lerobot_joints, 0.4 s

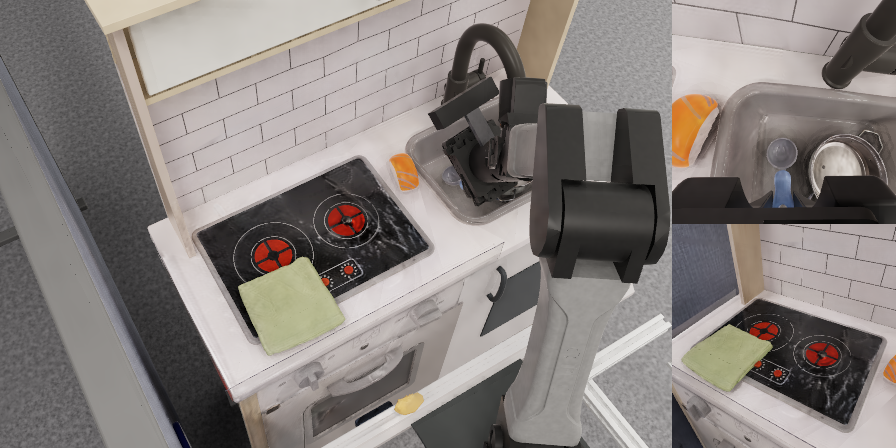R joints -35 114 61 -3 -17 -35, 367 -230 47, 61 -8 -79, 4 -99 14, 19. Camera -61 264 893, 47 -28 -83, -51 -86 0
{"j1.pos": -35.3, "j2.pos": 113.6, "j3.pos": 61.2, "j4.pos": -2.8, "j5.pos": -16.5, "j6.pos": -35.4, "grip.pos": 25}

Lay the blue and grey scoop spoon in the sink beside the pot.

{"j1.pos": -34.9, "j2.pos": 115.7, "j3.pos": 62.2, "j4.pos": 0.2, "j5.pos": -18.3, "j6.pos": -35.7, "grip.pos": 0}
